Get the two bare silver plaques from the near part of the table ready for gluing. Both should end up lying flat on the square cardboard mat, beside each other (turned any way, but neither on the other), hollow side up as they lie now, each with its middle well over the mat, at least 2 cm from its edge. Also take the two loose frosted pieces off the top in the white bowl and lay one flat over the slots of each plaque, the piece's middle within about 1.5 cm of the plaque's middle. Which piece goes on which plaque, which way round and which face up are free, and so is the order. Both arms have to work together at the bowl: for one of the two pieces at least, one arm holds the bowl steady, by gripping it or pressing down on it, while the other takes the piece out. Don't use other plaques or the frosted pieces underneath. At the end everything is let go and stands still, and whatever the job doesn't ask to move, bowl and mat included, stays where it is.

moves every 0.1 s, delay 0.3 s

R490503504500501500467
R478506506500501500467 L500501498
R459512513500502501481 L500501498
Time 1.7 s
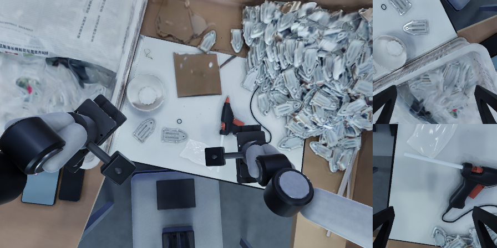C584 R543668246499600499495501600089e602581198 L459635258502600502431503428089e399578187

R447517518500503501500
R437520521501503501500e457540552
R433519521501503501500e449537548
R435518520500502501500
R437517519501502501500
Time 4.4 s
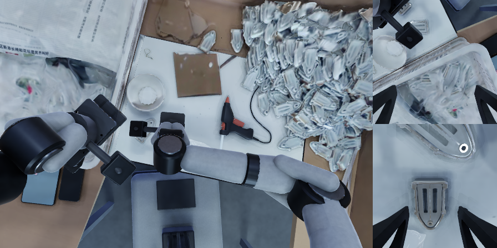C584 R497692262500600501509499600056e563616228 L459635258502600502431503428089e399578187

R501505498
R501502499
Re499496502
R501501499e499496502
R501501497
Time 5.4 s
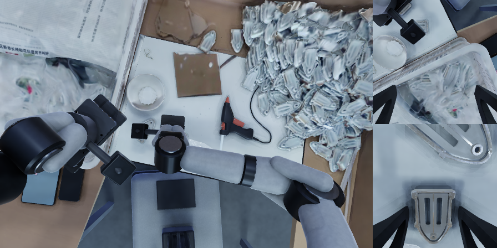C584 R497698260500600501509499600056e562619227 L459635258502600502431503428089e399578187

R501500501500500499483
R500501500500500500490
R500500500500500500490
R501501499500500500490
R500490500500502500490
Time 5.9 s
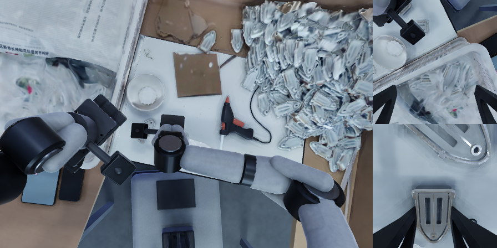C584 R497698261500600500509500600037e562618227 L459635258502600502431503428089e399578187

R500480501500505500490
R502473513500508500490
R506472526501510500490
R510482539501512500490
R513494546500512500490
R515499553499512500490
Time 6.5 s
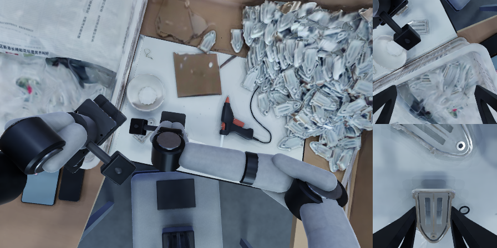C584 R497692261500600500515500599037e562617228 L459635258502600502431503428089e399578187

R513497557500512500490e474481514
R510494554501511500490e470480514
R507493547501509500490
R503502534501506501490
R501510523501504501490
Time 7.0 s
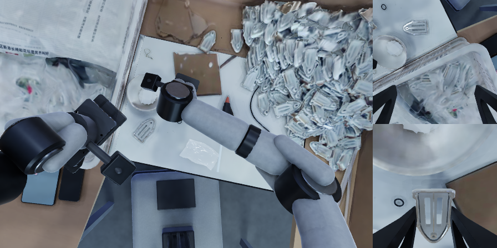C584 R505688288501600499539501592037e553610233 L459635258502600502431503428089e399578187

R498517510
R497524500
R497521498
R499515499
R500506501
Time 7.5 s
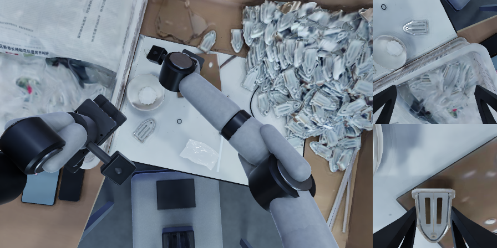C584 R507691302500600501547499588037e542607236 L459635258502600502431503428089e399578187

R500502502
R500500503
R500500502
hold
R501500502
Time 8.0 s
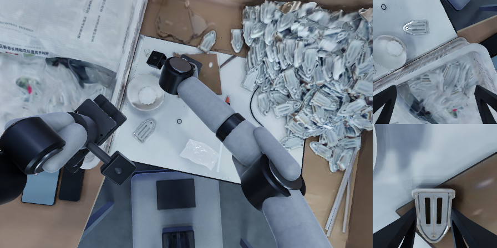C584 R506696301500600499547501588037e539609235 L459635258502600502431503428089e399578187

hold
hold
hold
hold
R500500500500500500521
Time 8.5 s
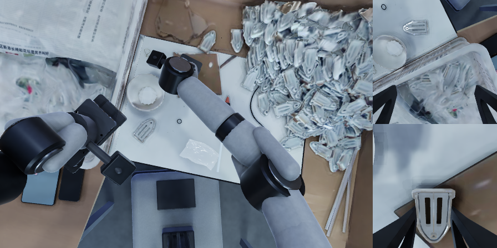C584 R506696302500600500547500588037e539609235 L459635258502600502431503428089e399578187

R500500500500500500521
R500500500500500500515
hold
hold
hold
hold
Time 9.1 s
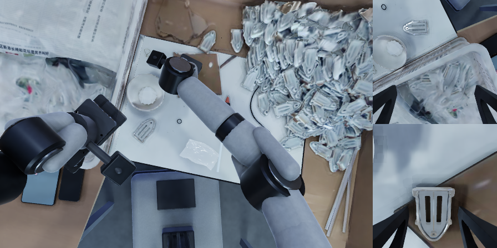C584 R506696302500600500547500588056e539609235 L459635258502600502431503428089e399578187

R500493500
R500485500
R499471499
R501461500
R498463496499491500533
R495471490499482500533
R493484484499473500520
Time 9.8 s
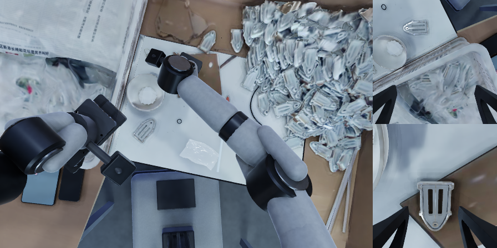C584 R506690301500600501547500589056e542607235 L459635258502600502431503428089e399578187

R494491483499467500500
R495497482499465499500
R495497482499465499500
R493496482499464499500
R492496481500463499500
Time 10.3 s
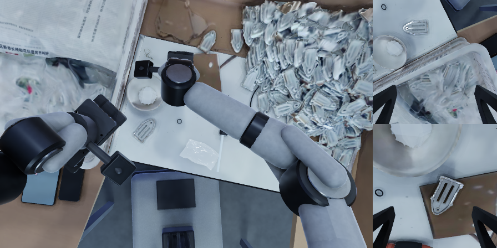C584 R501680296499600501505499600088e552597235 L459635258502600502431503428089e399578187

R493498480500463499500
R493498479499463499500
R493497480500462498500
R493498480502463498500
R492499480506463498500
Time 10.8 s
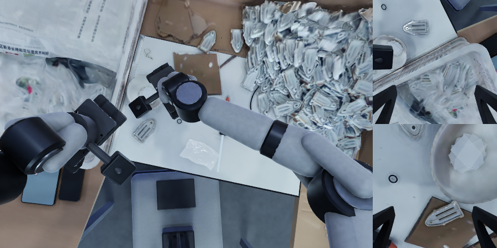C584 R496679286498600501442498581088e559592233 L459635258502600502431503428089e399578187

R491499482510464500500
R490497483512464501500
R491497484512465500500
R491497483511465500500
R490497483511465501500
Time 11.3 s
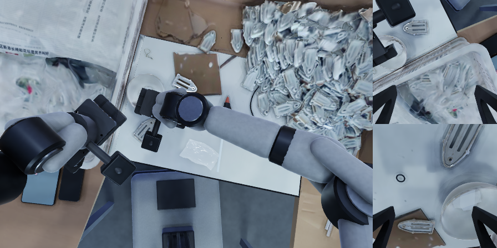C584 R491679276496599510404493526088e562587232 L459635258502600502431503428089e399578187

R490498484512465501500e502493497
R490500485512465500500e501495498
R490503486511465500500
R491505487511464500500
R486514491508475501500
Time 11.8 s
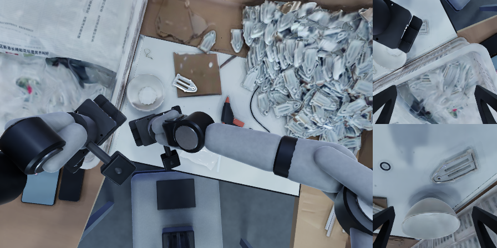C584 R485679268482595525408492461088e562582231 L459635258502600502431503428089e399578187

R481524493504486500500
R483527498501494500500
R490527501
R494514502
R498505501
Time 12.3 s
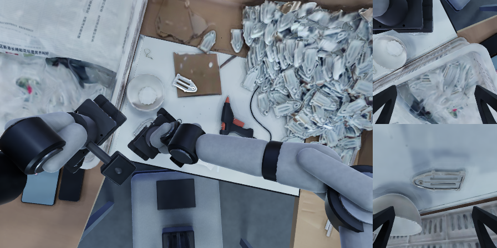C584 R479685264470591527434501425088e559584231 L459635258502600502431503428089e399578187

hold
hold
hold
hold
R499507501
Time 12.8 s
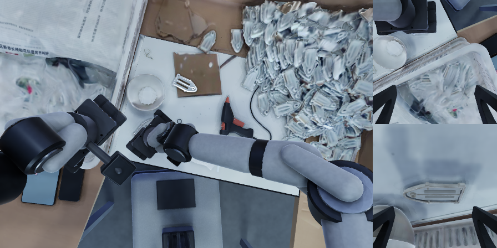C584 R477690265470591527434500425088e556590233 L459635258502600502431503428089e399578187

R499515502
R498517504
R496517502
R496509501
R498503500
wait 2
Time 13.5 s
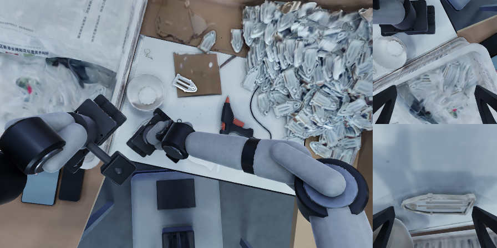C584 R477696266470591527434500425088e553593233 L459635258502600502431503428089e399578187

hold
R500500500500500500476
R500500500500500500476
R500500500500500500487
R500500500500500500488
R500500500500500500488
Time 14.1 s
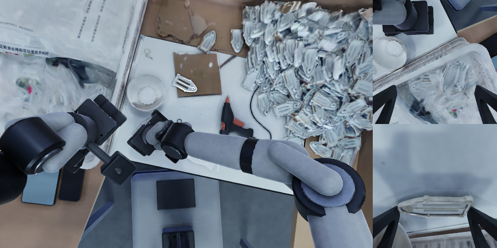C584 R476696266470591527434500425077e553594233 L459635258502600502431503428089e399578187

R500500500500500500488
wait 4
R509492498500507500490
R517484494500514500490
R533478496500524500490
R543474504501530499490
R552482519500534498490
R552489533500536499490
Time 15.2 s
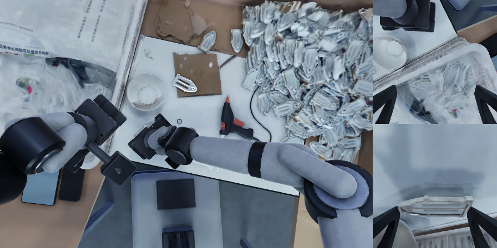C584 R479693264472591529425498434077e558592232 L459635258502600502431503428089e399578187

R556495543501539499490
R559499543500540498490
R560503541499540498490
R559501542499540499490
R553501537499536499490
